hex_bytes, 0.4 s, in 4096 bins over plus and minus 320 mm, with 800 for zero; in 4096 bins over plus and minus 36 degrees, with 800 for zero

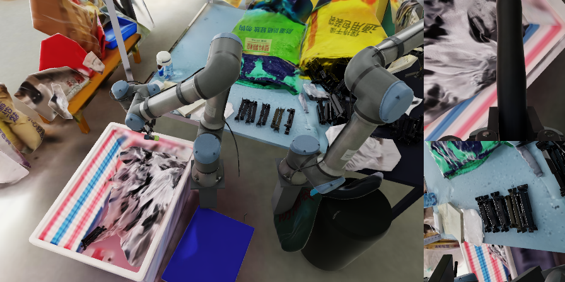R 774 755 980, -65 66 37, 52 74 -42, 88. L -310 1123 943, 23 97 6, 87 -23 44, 22. Camera 1968, 0 79 62, 100 0 0

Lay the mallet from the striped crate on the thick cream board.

8008008008008008000007359027597BD7E88BEFFD
